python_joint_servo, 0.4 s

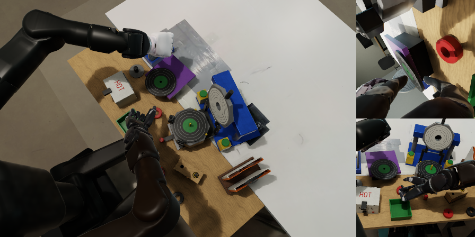R joints -93 -15 111 4 -122 -17 -10, 455 102 78, 79 43 -44, -56 20 -81, 21, tips -19 85 181, -20 127 190, -27 87 128, -44 92 126, -64 97 121. L joints -84 41 -82 23 33 3 -53, 577 263 137, -6 58 -81, 85 -40 -35, 45, tips -2 96 165, -4 162 169, 13 111 115, 30 104 112, 46 110 111. Camera 399 -187 917, 13 24 -96, 85 -52 -1
right.servo_j([-1.631, -0.270, 1.936, 0.064, -2.131, -0.290, -0.183])
right.gripper.move(0.021)
right.move_thumb(-0.019, 0.085, 0.181)
right.move_index(-0.020, 0.127, 0.190)
right.move_middle(-0.027, 0.087, 0.128)
right.move_ring(-0.044, 0.092, 0.126)
right.move_little(-0.064, 0.097, 0.121)
left.servo_j([-1.464, 0.713, -1.430, 0.398, 0.572, 0.060, -0.929])
left.gripper.move(0.045)
left.move_thumb(-0.002, 0.096, 0.165)
left.move_index(-0.004, 0.162, 0.169)
left.move_middle(0.013, 0.111, 0.115)
left.move_ring(0.030, 0.104, 0.112)
left.move_little(0.046, 0.110, 0.111)

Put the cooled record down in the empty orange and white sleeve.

right.servo_j([-1.700, -0.071, 2.014, 0.341, -2.130, -0.205, -0.383])
right.gripper.move(0.028)
right.move_thumb(-0.019, 0.086, 0.181)
left.servo_j([-1.487, 0.714, -1.464, 0.402, 0.536, 0.066, -0.912])
left.gripper.move(0.050)
left.move_index(-0.004, 0.161, 0.169)
